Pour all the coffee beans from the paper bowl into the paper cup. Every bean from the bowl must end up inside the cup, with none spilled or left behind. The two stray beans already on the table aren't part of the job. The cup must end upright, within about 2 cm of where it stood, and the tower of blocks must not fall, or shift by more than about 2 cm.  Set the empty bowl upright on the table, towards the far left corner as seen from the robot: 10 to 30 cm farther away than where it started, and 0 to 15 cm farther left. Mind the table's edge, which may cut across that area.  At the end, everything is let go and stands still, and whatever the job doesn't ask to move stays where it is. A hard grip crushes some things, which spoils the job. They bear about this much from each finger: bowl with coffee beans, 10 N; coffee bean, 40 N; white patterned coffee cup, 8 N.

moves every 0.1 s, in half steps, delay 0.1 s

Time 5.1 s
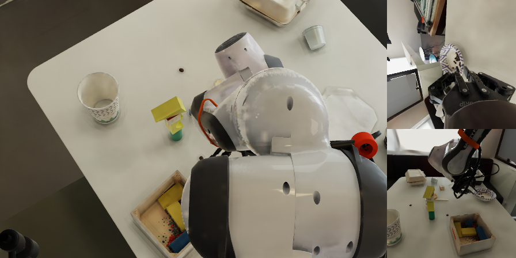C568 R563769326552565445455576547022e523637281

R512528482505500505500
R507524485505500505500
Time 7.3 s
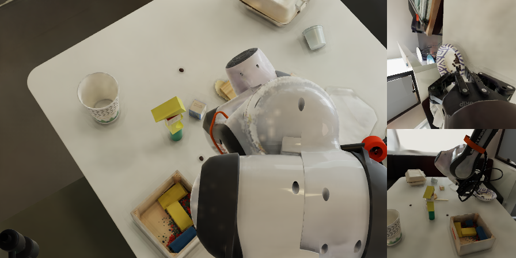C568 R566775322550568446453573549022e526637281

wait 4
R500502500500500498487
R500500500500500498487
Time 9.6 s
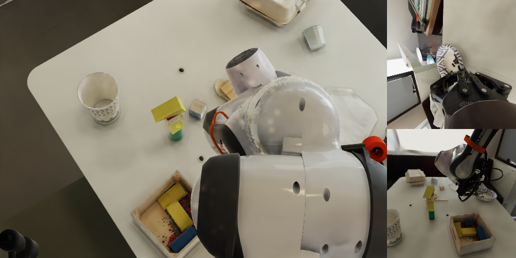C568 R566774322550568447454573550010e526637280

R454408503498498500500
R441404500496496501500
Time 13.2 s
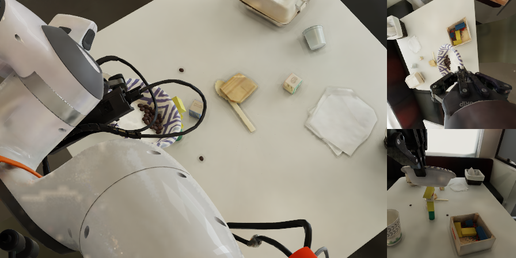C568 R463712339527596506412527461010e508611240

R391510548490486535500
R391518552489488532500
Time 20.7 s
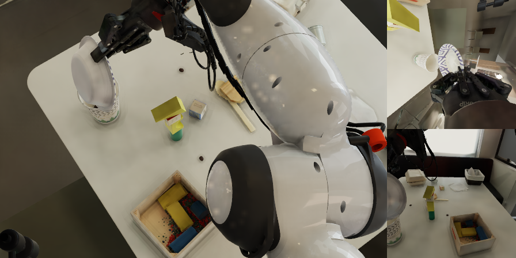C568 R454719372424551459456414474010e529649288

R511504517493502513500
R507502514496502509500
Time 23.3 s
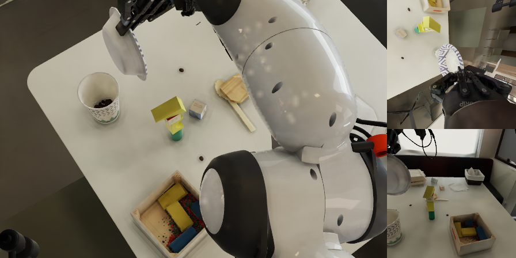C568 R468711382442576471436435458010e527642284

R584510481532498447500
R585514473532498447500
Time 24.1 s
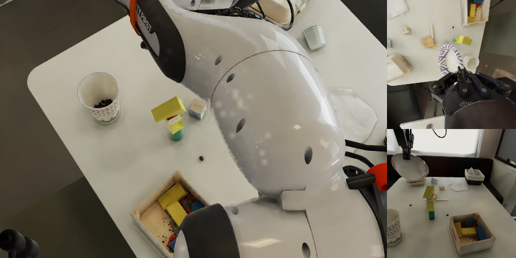C568 R490715380485599498418487444010e521623266

R593546428531496451500
R590548425528496455500
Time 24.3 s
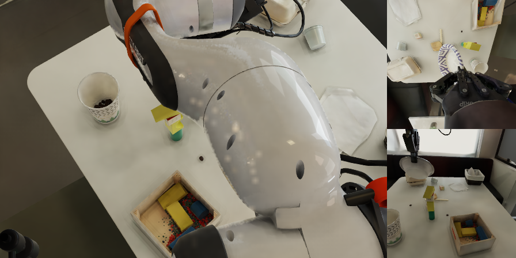C568 R496718378498600505417501444010e520619261

R586548424528496457500
R581550425527496459500
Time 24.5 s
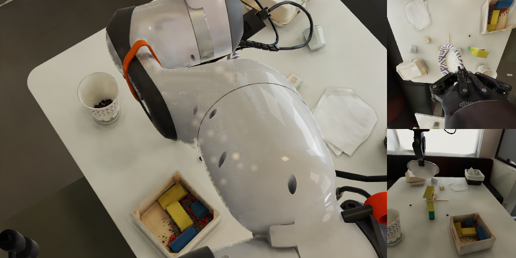C568 R502722374509599512419514444010e519616256

R577552427526496463500
R571554427526496465500
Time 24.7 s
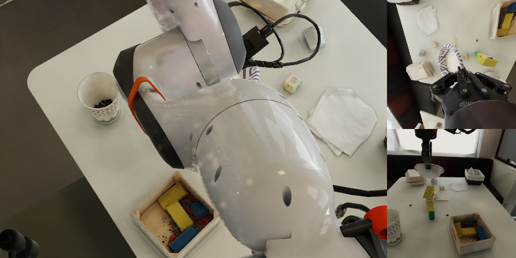C568 R508726371520596519421527445010e519614253

R567554428524496466500
R562556429523494468500
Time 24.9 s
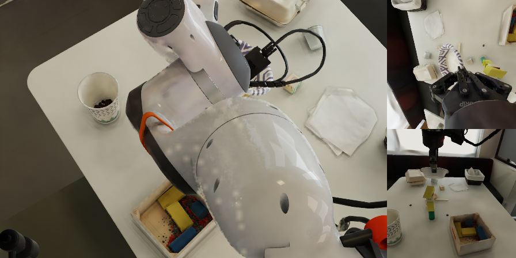C568 R514730367529592525425538446010e518613250

R558556431523494470500
R555558432520494472500
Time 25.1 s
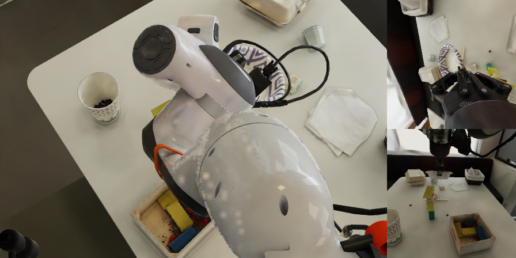C568 R519735364537588530429548448010e519613249

R553560436520496474500
R550562437520496476500
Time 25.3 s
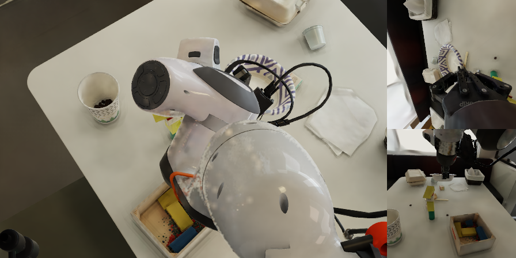C568 R523739360544582535434557451010e519613249

R545568442517496477500
R547574445515496477500
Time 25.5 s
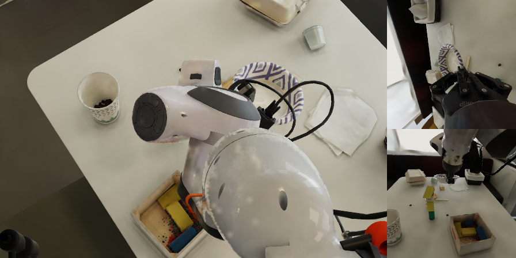C568 R527743356549577540438563453010e519613250

R546578448514498474500
R545578452514498474500
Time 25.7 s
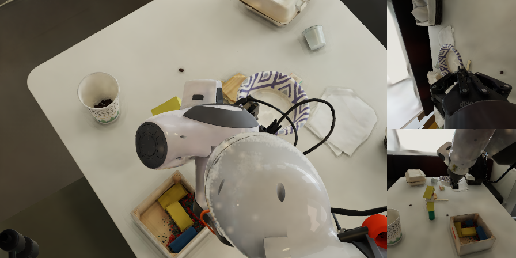C568 R530749352553573544442569456010e519614252

R540582455510498480500
R537578461507498485500
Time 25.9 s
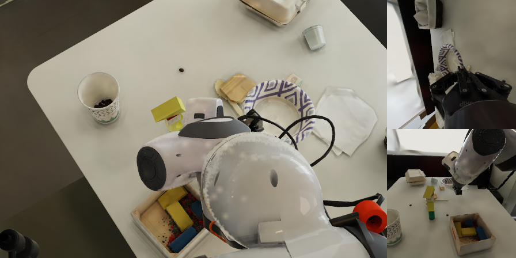C568 R533754349557568547447574458010e518616255

R529560469504498491500
R526550475501500494500
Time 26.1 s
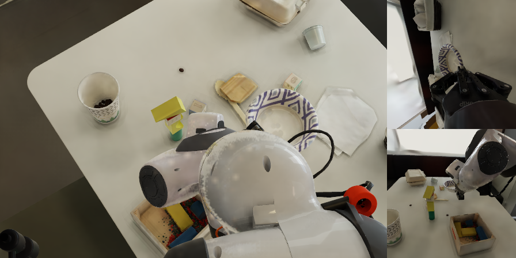C568 R536760347559565548449576460010e518618259

R521542480
R518538481
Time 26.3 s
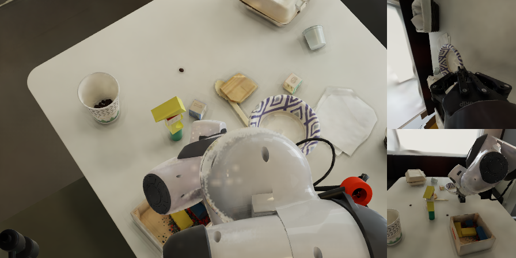C568 R537764345559565548449576460010e518620262

R515528487
R513526488
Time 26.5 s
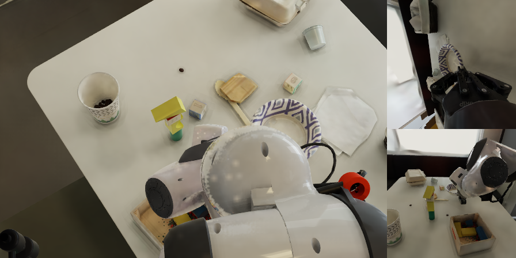C568 R538766344559565548449576461010e518621263

R512524490
R512524492
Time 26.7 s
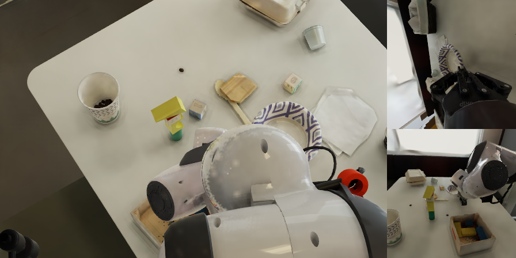C568 R538768343560565548449576461010e518621264

R512524492
R511520494
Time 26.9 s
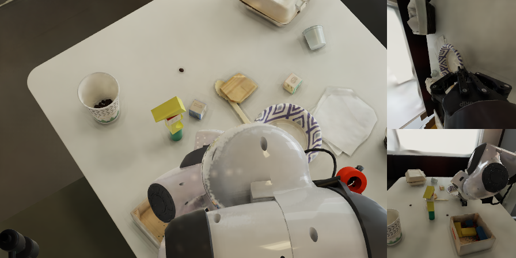C568 R539769343560565548449576461010e518622265

R511520496
R511520496
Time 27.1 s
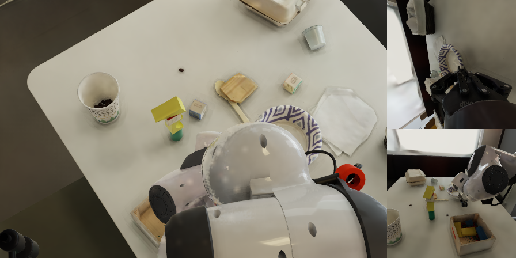C568 R539771343560565548449576461010e518623266

R509518496
R509514496
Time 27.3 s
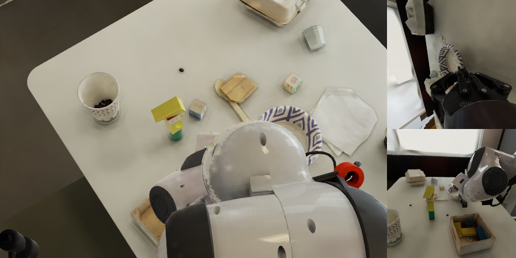C568 R539772343560565548449576461010e518623267

R507510495
R507506497
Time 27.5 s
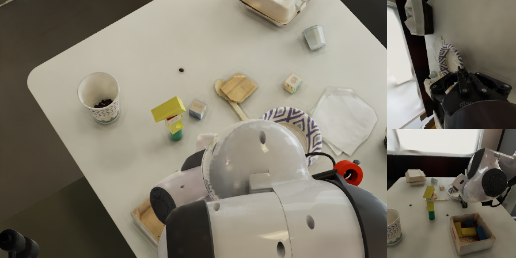C568 R540773342560565548449576461010e518624268

R507504497
R507504497
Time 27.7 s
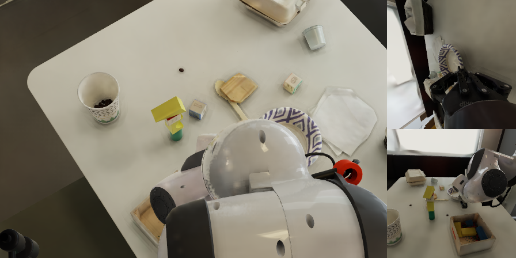C568 R540773343560565548449576461010e518624268

R507504497
R507504495
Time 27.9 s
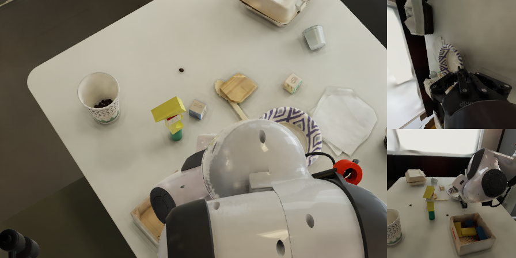C568 R540773343560564548449577460010e518624268

R505502497
hold
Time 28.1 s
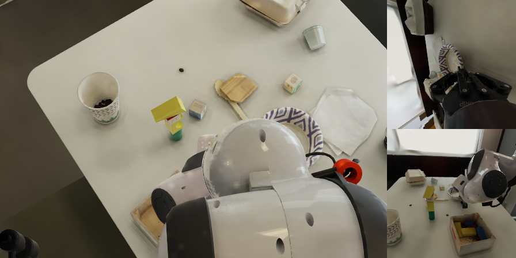C568 R540773342560564548450577460010e518624268

hold
hold
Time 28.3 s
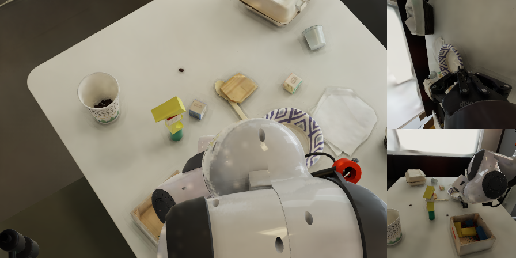C568 R541773342560564548450577460010e518625269

R498498498500500500515
R500498498500500500515
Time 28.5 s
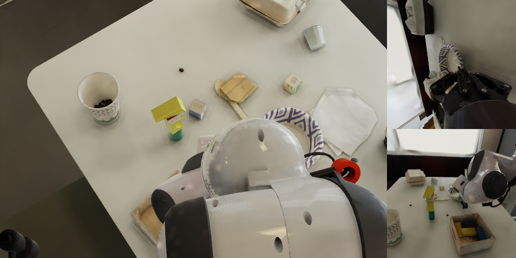C568 R540773342560564548451577460011e518625269

R500498498500500500512
hold
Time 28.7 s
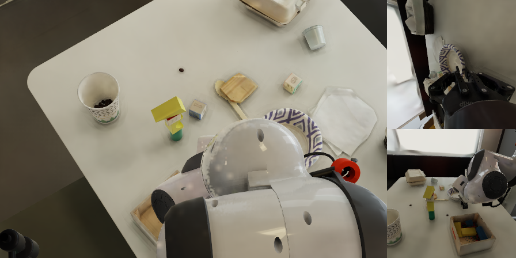C568 R540773342560564548451577460023e518625269

hold
hold
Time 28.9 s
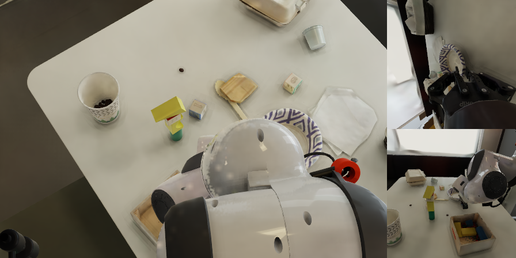C568 R540773342560564548451577460025e518625269

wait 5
R493490492
R486482487
R472466478
R462450469
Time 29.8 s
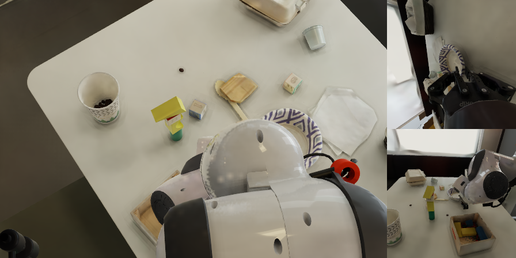C568 R540773342560564549451577459025e518624268

R457436464
R457426462
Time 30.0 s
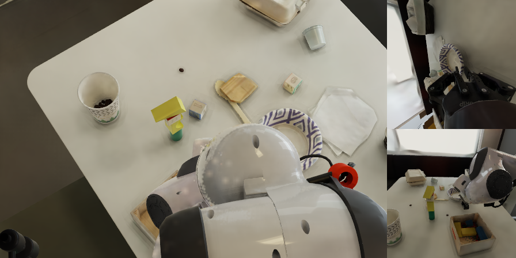C568 R537771340559564549450577460025e517622265

R469416465
R476412468
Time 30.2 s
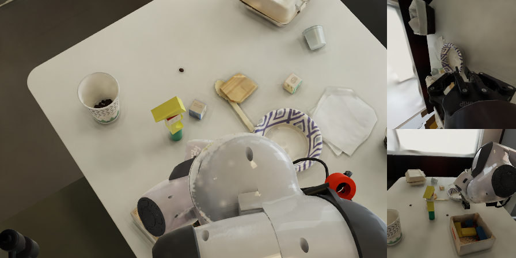C568 R534766338559564550450577461025e516619261

R487414475
R490420479
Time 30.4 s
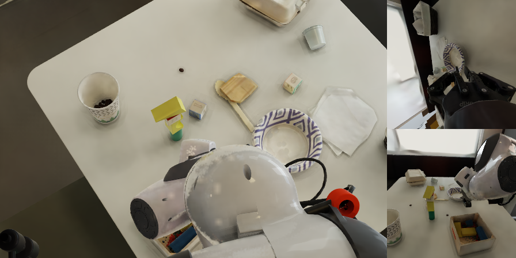C568 R532761337560563550450578461025e515616255

R493444484
R493466486
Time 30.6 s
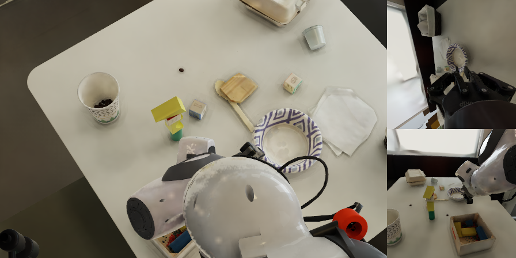C568 R532755336560562550451578462025e516613250

R492484488494500501500
R491496492494500501500
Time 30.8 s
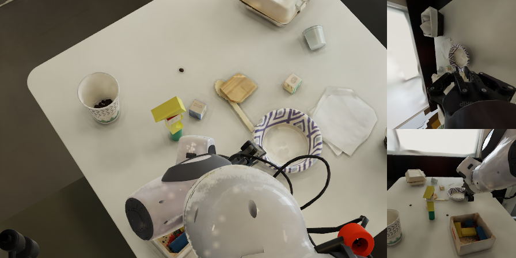C568 R532752336561562550451579462025e516612247

R491500494494500501500
R491500496494500501500
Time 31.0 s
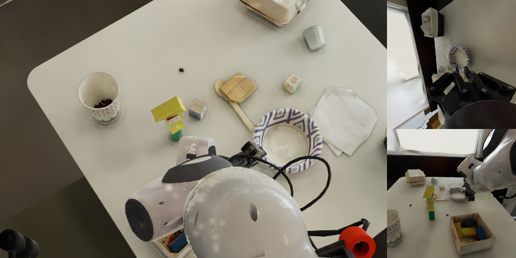C568 R532752335561562550451579462025e516612247

R493498496
R494498499
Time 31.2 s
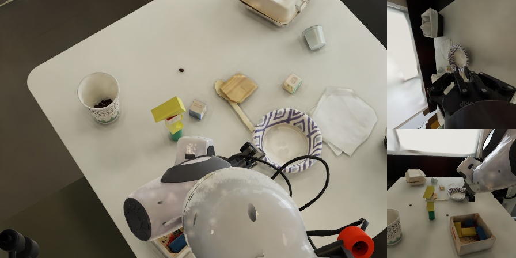C568 R532752335561562549451578461025e516612246

hold
hold
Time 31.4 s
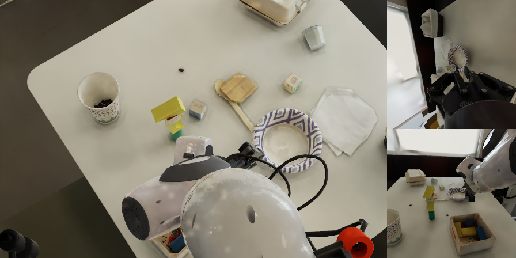C568 R531752334561563549451578460025e516612246

hold
hold
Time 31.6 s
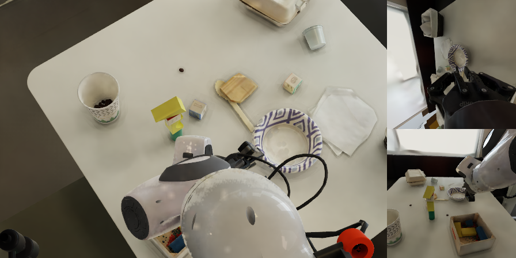C568 R531752335561563549451578460025e516612246

hold
hold
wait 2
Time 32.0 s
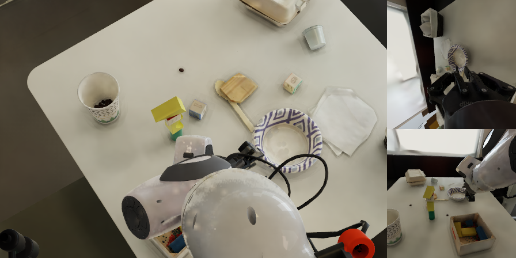C568 R531752334560563548451577460025e516612246

hold
hold
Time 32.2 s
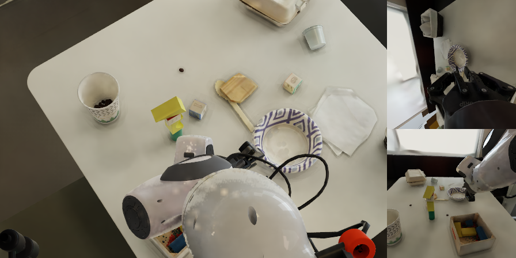C568 R531752334561563548451577460025e516612246

hold
hold
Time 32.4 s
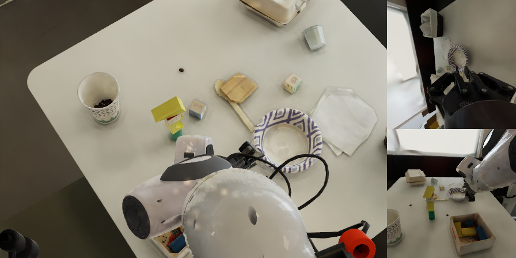C568 R531752334560563548451577460025e516612246

hold
hold
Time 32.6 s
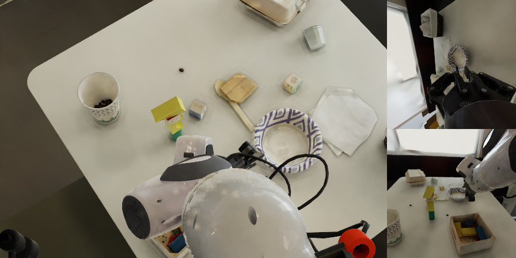C568 R531752334560563548451577460025e516612246

hold
hold
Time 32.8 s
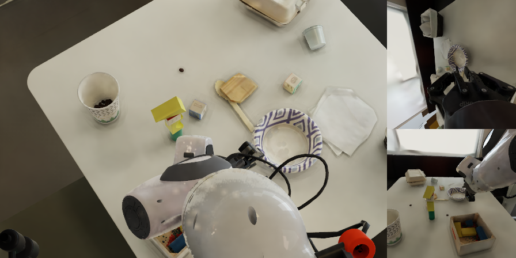C568 R531752334560563548451577460025e516612246

hold
hold
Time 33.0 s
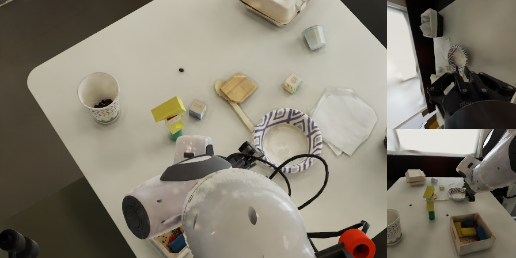C568 R531752334560563548451577460025e516612246

hold
hold
